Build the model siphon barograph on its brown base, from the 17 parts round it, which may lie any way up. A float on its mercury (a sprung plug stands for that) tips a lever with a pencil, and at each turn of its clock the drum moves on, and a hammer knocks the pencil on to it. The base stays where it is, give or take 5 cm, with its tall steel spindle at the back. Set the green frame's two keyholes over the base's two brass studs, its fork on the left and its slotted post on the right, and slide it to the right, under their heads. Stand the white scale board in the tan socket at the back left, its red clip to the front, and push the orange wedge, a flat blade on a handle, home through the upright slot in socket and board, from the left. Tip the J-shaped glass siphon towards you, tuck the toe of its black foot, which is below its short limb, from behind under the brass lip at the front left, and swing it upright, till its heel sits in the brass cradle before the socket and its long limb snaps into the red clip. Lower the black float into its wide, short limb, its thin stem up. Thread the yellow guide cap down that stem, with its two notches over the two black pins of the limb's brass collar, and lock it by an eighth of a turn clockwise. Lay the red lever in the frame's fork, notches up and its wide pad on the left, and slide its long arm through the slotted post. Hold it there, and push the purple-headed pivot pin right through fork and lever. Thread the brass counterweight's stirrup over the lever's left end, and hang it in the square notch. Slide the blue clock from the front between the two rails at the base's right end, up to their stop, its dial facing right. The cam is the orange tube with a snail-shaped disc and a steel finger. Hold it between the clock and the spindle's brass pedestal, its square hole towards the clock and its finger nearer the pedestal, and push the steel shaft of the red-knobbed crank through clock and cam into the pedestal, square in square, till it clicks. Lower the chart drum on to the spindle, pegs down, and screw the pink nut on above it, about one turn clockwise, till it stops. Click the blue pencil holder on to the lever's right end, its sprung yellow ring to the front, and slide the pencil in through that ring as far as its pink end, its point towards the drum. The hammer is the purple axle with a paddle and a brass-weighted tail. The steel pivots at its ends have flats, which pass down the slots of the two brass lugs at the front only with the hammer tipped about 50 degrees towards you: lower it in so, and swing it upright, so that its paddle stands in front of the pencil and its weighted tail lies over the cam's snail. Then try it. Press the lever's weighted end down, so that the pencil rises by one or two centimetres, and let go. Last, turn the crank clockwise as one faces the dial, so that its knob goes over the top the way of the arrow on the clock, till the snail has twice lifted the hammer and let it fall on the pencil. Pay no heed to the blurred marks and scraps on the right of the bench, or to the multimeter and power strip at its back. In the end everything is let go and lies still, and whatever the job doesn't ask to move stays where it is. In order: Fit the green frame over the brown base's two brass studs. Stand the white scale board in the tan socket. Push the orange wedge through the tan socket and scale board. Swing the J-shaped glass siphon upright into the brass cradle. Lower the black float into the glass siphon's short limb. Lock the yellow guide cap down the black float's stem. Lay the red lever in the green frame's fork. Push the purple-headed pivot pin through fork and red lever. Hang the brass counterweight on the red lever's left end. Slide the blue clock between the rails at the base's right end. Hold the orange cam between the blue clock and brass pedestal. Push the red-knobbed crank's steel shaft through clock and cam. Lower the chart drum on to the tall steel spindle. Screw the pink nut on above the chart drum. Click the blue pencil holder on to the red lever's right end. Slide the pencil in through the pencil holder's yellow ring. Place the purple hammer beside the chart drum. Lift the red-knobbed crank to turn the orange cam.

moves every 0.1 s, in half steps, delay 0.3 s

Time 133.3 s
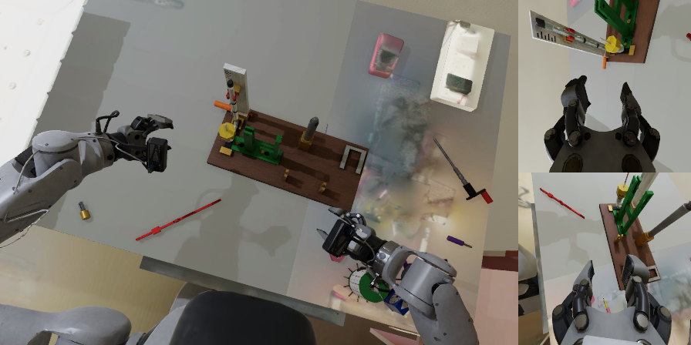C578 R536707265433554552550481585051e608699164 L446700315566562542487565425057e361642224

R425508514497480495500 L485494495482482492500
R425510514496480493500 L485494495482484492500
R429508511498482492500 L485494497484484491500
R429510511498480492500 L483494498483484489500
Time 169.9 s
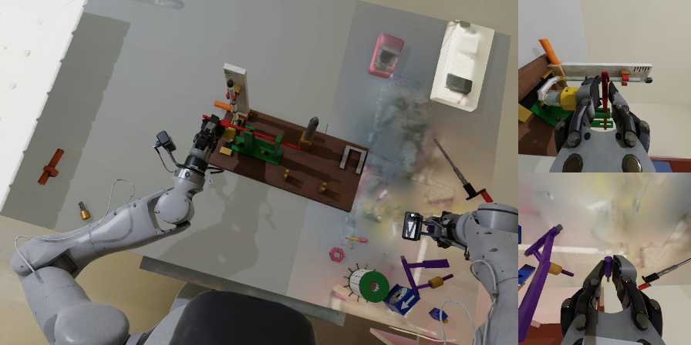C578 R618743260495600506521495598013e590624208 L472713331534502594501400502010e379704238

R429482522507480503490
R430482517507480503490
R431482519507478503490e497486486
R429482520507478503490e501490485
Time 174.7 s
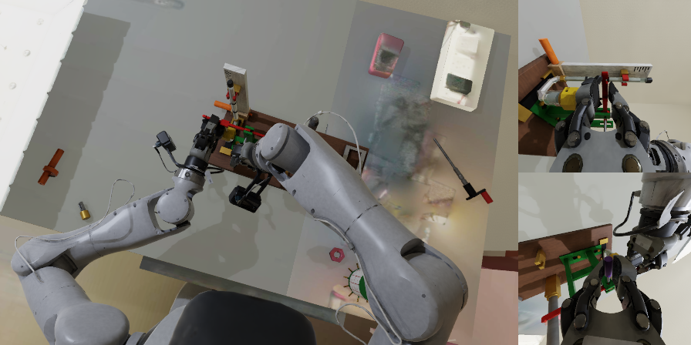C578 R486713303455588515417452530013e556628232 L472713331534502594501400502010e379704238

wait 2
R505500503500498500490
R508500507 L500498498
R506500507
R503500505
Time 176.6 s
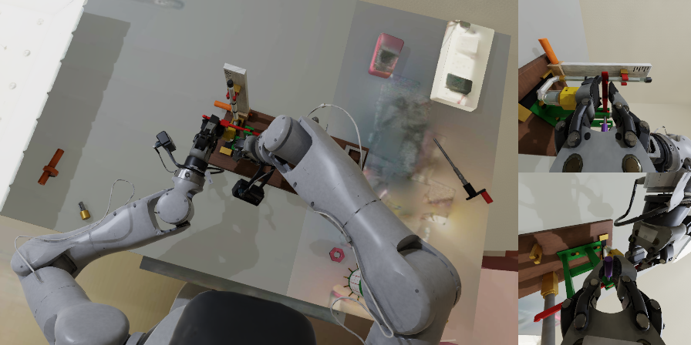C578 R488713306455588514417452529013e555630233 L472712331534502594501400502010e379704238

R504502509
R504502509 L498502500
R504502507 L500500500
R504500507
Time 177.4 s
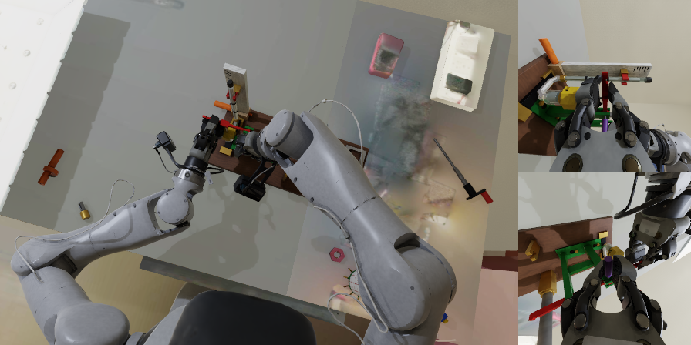C578 R489713309454588514417452529013e554631234 L472713331534502594501400502010e379704238

R503500505
R504500509
R504500509
R504500509
R504500509
R504500509
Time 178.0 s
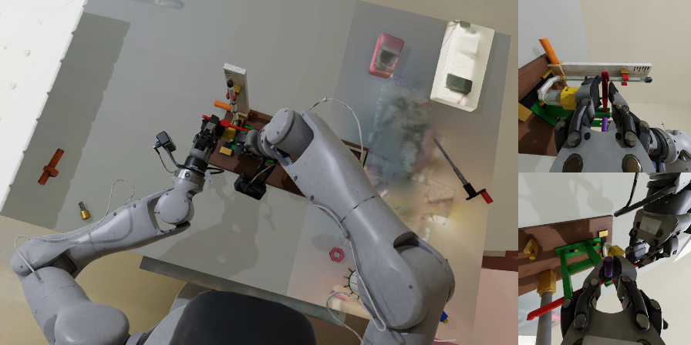C578 R489713310454588514417452529013e554631235 L472713331534502594501400502010e379704238

R503500505
R503500505
R503500505
R503500503
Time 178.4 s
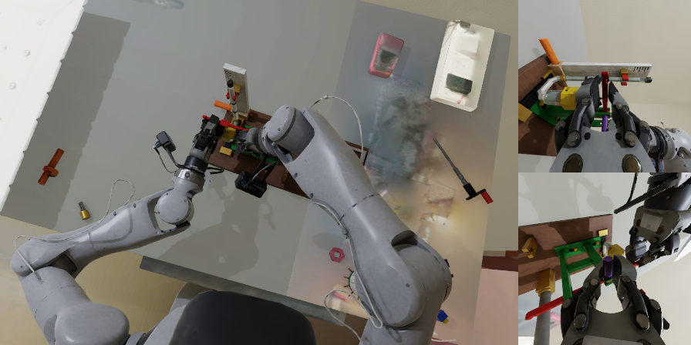C578 R489713310454588514417452529013e553632235 L472713331534502594501400502010e379704238

R503500503
R503500503
R503500503
R503500503
R503500503
R503500503
R503500503
R503500503
R503500503
R505498505
R508498508
R508498508
R506498507
R506498507
R506498507
R506498507
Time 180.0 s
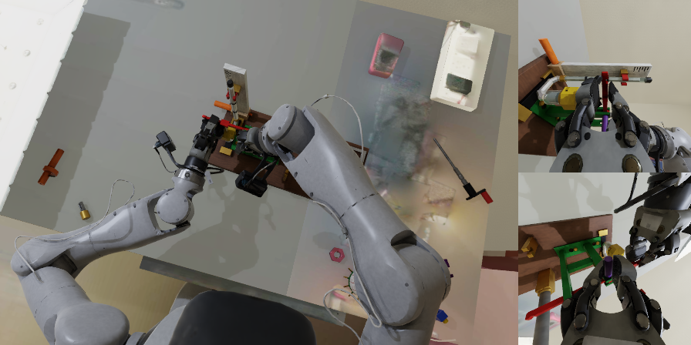C578 R489713311454588513417452529013e553633235 L472713331534502594501400502010e379704238

R506498507
R506498507
R506498507
R506498507
R506498507
R506498507
R506498507
R506498507
R506498507502500502514 L500500500500500500514
R506498507502500502513 L500500500500500500513
R505498505500502500510 L500500500500500500510
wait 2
R498498498
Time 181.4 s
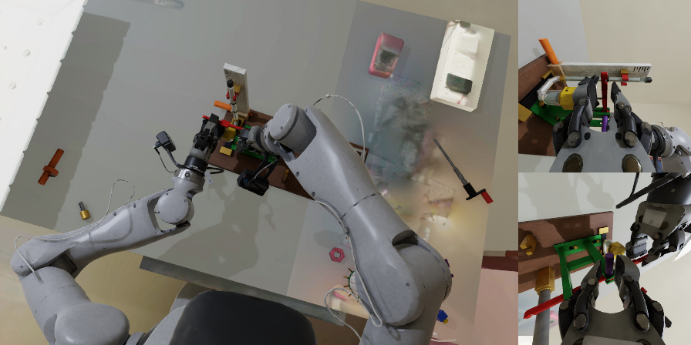C578 R490713312454588515417452529023e553633235 L472713331534502594501400502021e379704238

hold
hold
R497500497
R497500497
hold
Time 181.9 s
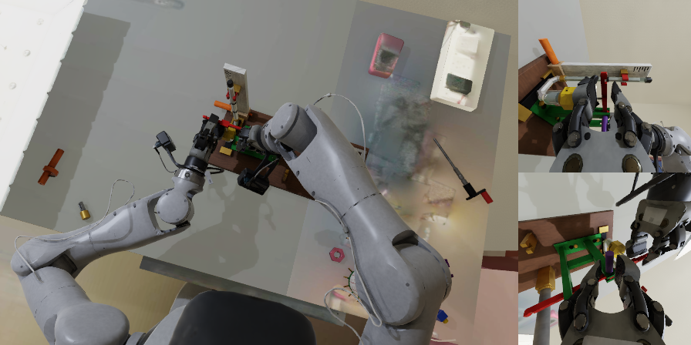C578 R491713312454588515417452529024e554632235 L472713331534502594501400502021e378703237

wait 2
R511474494 L491500475
R525450491 L481498449
R547448492500508508500 L463506451493504504516
R563462486499514515500 L448512466485506507516e443444463
R560474485497514515500 L447506481486506509510e450442468
R562478484498516517500 L446506489484508510515
R568482483496520519500e586504463 L439510495480510511514
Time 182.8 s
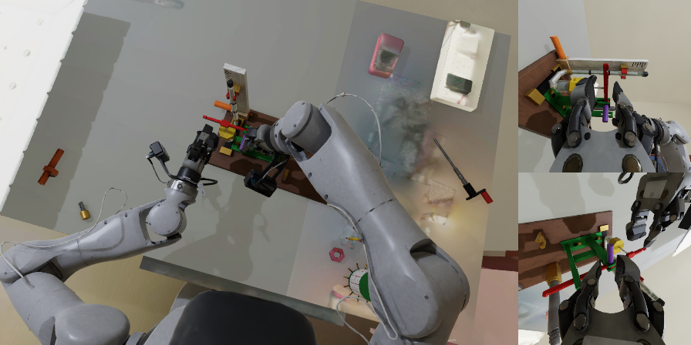C578 R496706309452586515420450532024e559628232 L467713323535506593502400506031e372698234

R564486484495518515500e578510465 L445506500482508512509
R560484483496518519500 L445506500482508512500
R563486480496520521500 L440510499478510513500
R558488485496516517500 L447506501484508512500
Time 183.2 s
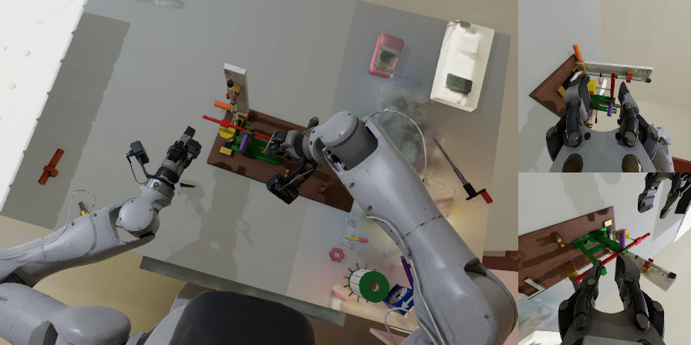C578 R509702306444581518430442543024e574627225 L456716321540521589509402519049e363681229

R558488485496518517500 L444506498485510514500
R564486482494520522500 L435512492477512515500
R557490488498516517500 L442506498485506514500
R555490488498518517500e554530456 L445506493486508513500e522404497
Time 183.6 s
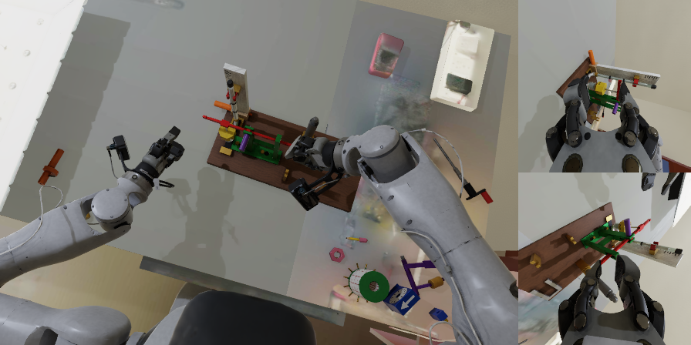C578 R520700302437574523444436552024e586629217 L446718320545537582518407532050e359661226

R559488481494522522500e560536446 L438516479479512515500e532392497
R550492487496518519500 L444512488485508516500
R550494487496516517500 L447510483485508516500
R558490483496520519500 L440516470481512518500
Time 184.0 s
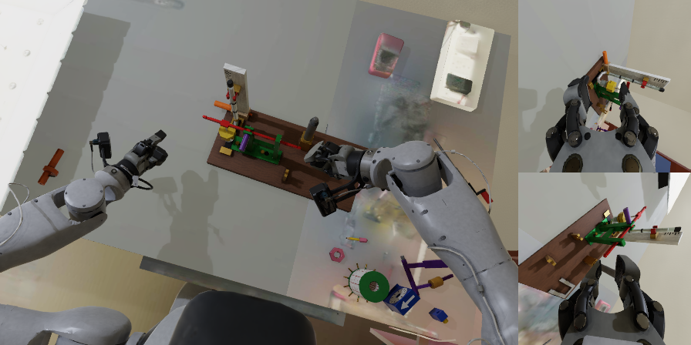C578 R531698299431566529460432561024e596633209 L435720317547551572529414543050e361642224

R552492487498518517500 L445508481487508515500
R550492487496518517500 L446510477487508515500
R558490483494520520500 L442514468483512518500
R552492487496516517500e531538452 L447512475487508515500e529458502
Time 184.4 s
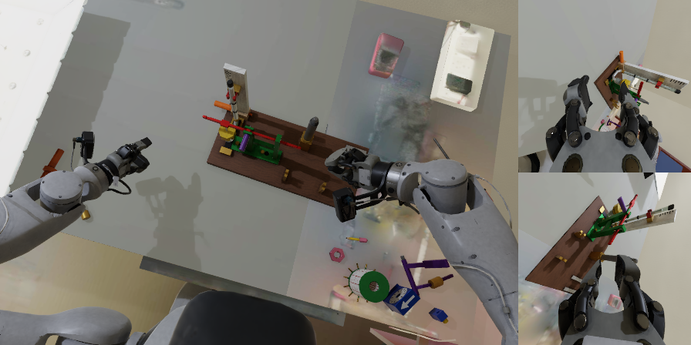C578 R541697296427558536477430567024e605638199 L424723313546565561542424549050e367628223

R552492487498518517500e528544451 L447510473485508516500e532458505
R560490485496522521500 L441516462480512519500
R550492485496518517500 L449510472487510517500
R554492486496518517500 L451512472485510516500
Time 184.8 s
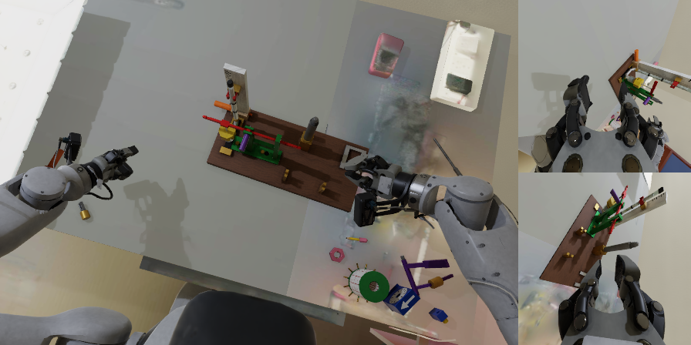C578 R551695293425551542494430572024e610644190 L415725307543575550553434553050e371621222

R564490482496520521500 L444514461479512517500
R554494486498518517500 L453510473485508514500
R554492486498518517500 L455510473484508512500e522484518
R564488482496520521500 L450512466479512515500e526484525
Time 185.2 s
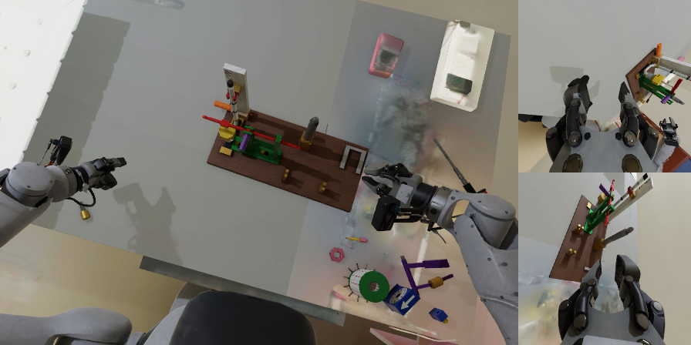C578 R561694290425542551512433574024e614650181 L405727299538585536565448555050e376616223

R556492486496518517500 L456510475483510514500
R559492487497518515500 L462508477484510512500
R566488484496518519500 L457510471480512512500
R560492485498518517500 L460510478482510510500
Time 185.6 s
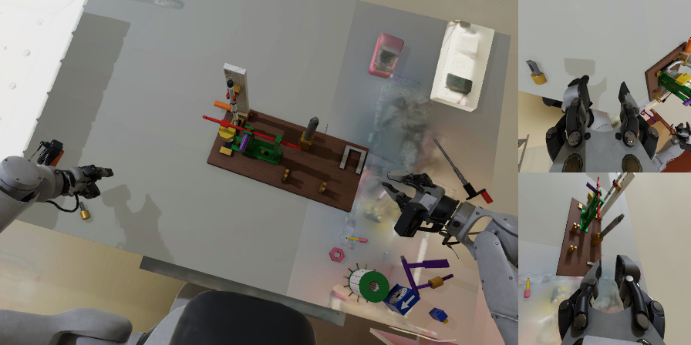C578 R572693287427535559530439573024e615657172 L395730293532592522573462556050e380613226

R562492484497518515500e498540464 L460510478482510510500
R568490481496518517500 L455512471480512511500
R564492484497518515500 L460510474482510510500
R554494486499514513500 L460512476482510510500
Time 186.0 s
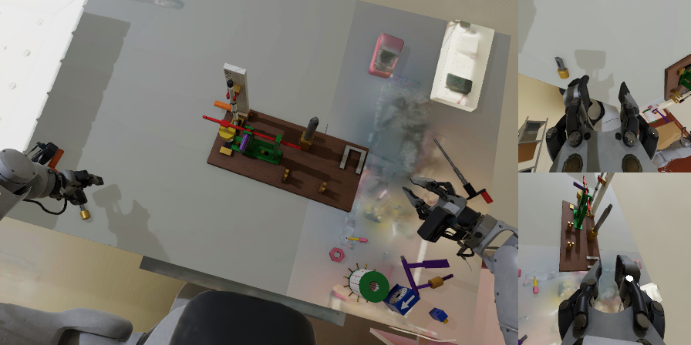C578 R584691284430528566544445571024e615663164 L388732287526596507580475554050e382613230

R548490487500510510500 L460512474482510510500
R545492490500510508500 L462512476483510508500
R529494494499508506500 L478508484489506505500
R514496497 L488514490493504504500
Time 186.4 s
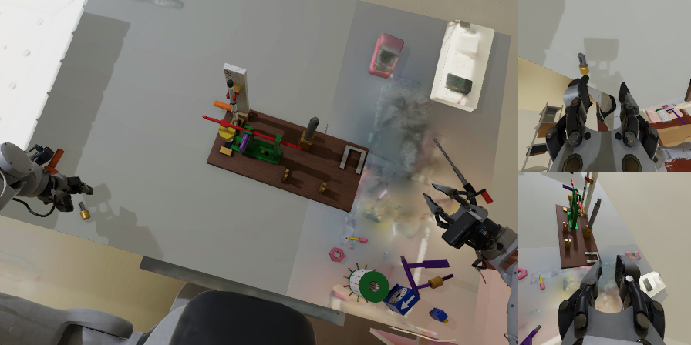C578 R595690280434524572556452568024e615669159 L379734281519598491586488550050e383614235

R506496499 L492518490495504503500
R504498501 L492518490494502501500
L494514493496502501500
L495512495
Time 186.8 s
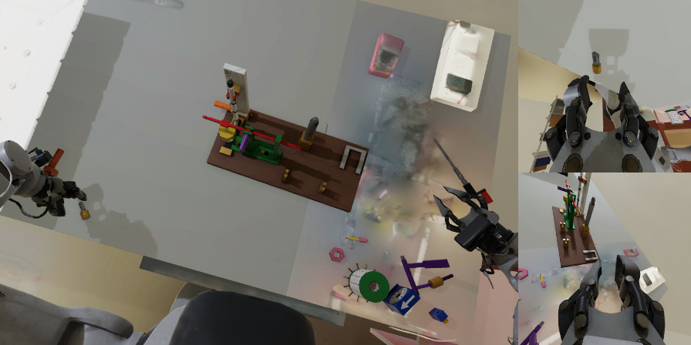C578 R599689279436522574560455566024e614670157 L375737277515597483588495547050e384616239

L497510497498502500500
L495510497496502501500e507504513
L495508497e507504513
L495508495498502502500
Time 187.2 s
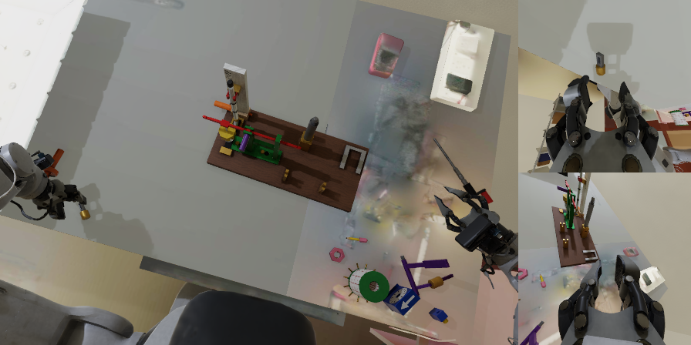C578 R599689279436522574561455565024e614670157 L373740275514597480589497546050e383618240

L498504498
hold
hold
hold
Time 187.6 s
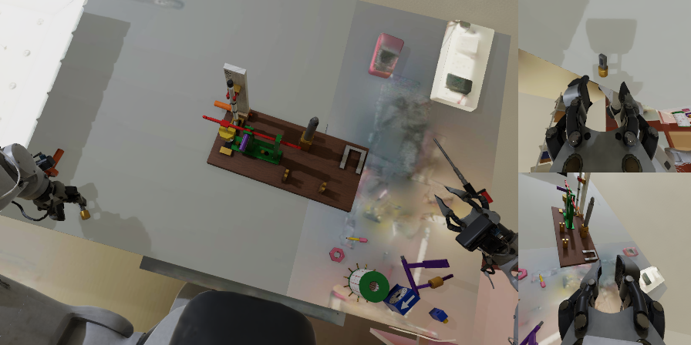C578 R600689279437522574561455565024e614670157 L373741275513597478589499545050e384619242

hold
L503524493500500500491
L503542487500500500491
L504544481498498500494
L501526487
L504522491
L503522495
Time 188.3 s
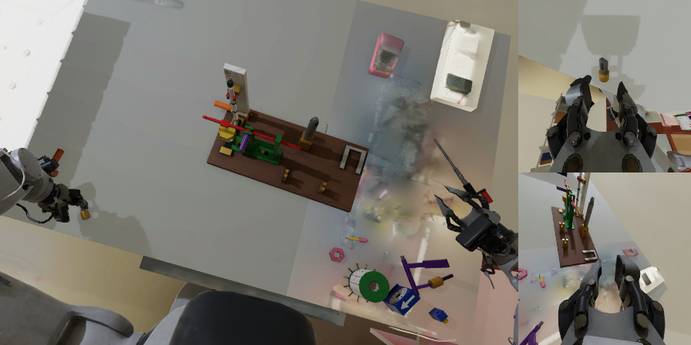C578 R600689279437522574561455565024e614670157 L373747273512597478589499545042e383621243

L505522493
L503518495
L501514496
L501512496
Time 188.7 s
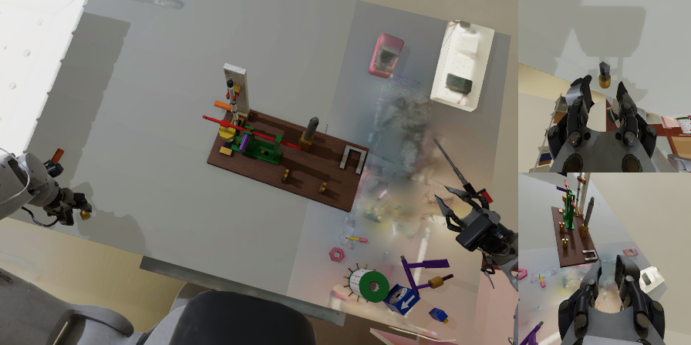C578 R600689279437522574561455565024e614670157 L373751272512597478589500545042e382624245

L502512498
L502512498
L502512498
L500508498
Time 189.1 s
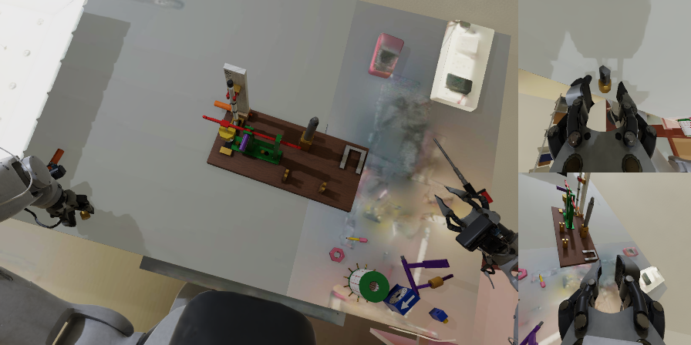C578 R600689279437522574561455565024e614670157 L374754271512597478589500545042e381626245

L498502500502500500460
L498500500502500500460
L500500498500500500472
L500502498500500500479
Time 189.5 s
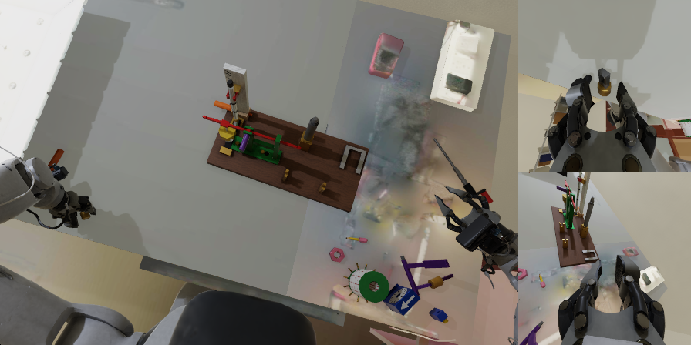C578 R600689279437522574561455565024e614670157 L374756271512597478589499545035e380627246

L500502498500500498479
L500500498500500500479
hold
hold
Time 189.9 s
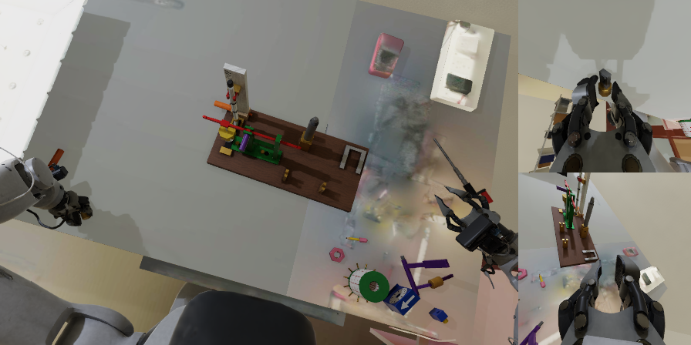C578 R600689279437522574561455565024e614670157 L374756271512597479589499545023e380627245

hold
hold
L500474500
L502448500502500498490
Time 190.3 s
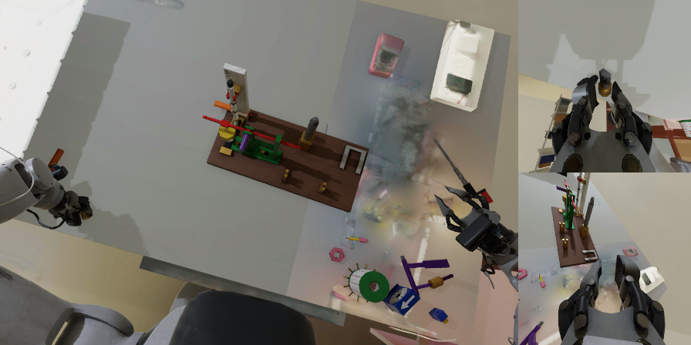C578 R600689279437522574561455565024e614670157 L374756271512597479589499545023e380626245

L522446524513508495490
L541460538521516493490
L535476531517512494490
L535480531517512494490
L546478541523518493490
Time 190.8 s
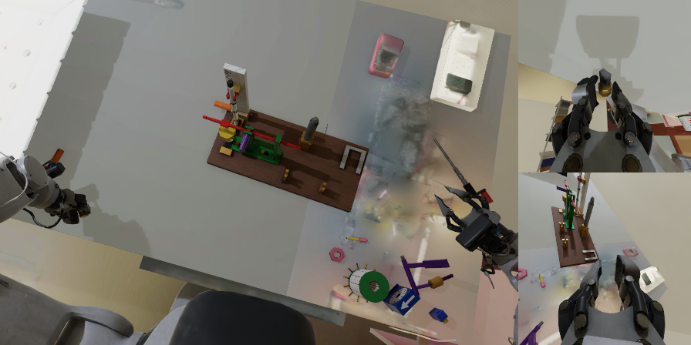C578 R600689279437522574561455565024e614670157 L377748273513598484591494541023e382620242

L535482531517514494490
L537482531519514494490
L545480539527518492490
L553478544528522490490
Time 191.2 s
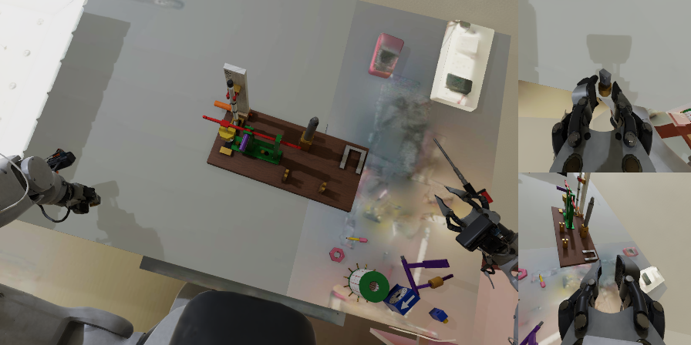C578 R600689279437522574561455565024e614670157 L385744280517598495594485530023e383616238

L552480542528522490490
L552480542530522489490
L552482540528522490490e496498493
L550482540528520490490e495502497
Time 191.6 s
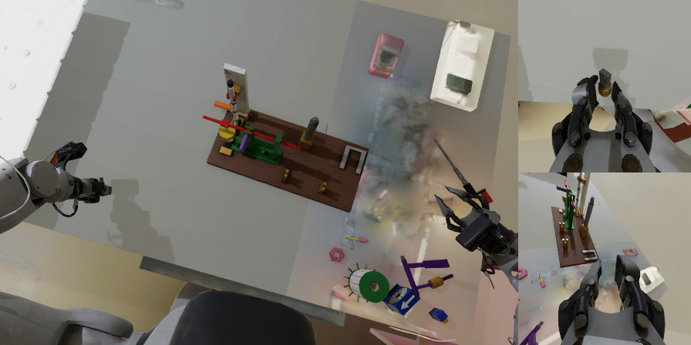C578 R600689279437522574561455565024e614670157 L394740287523597511596476513023e383615235

L550482540528522490490
L551484538528522488490
L550484540530522487490
L549484538530522489490
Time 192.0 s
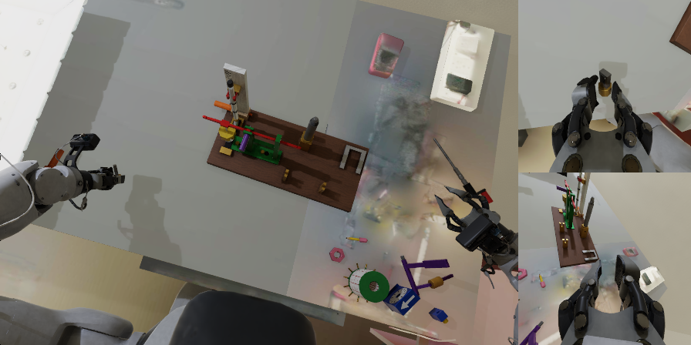C578 R600689279437522574561455565024e614670157 L404737296533591527595468492023e381615233

L549482538528520490490
L551482538528520488490
L550482540530522489490
L548484541528522490490e485532516
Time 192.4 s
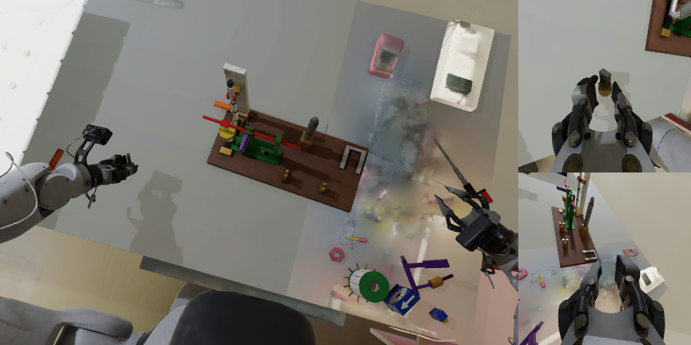C578 R600689279437522574561455565024e614670157 L414734304544581539589465470023e377619233

L550482540528520488490e483536518
L548484541528520490490
L548484541528520490490
L550482542530520489490
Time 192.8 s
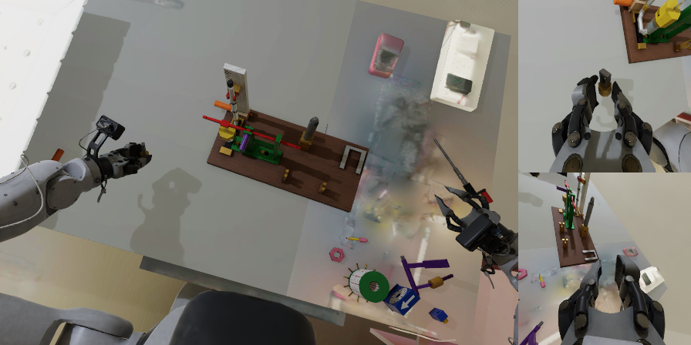C578 R600689279437522574561455565024e614670157 L424730311557568546580467449023e373625235

L550482542530522487490
L553482544528522488490
L551482546528518490490
L555482545528518490490
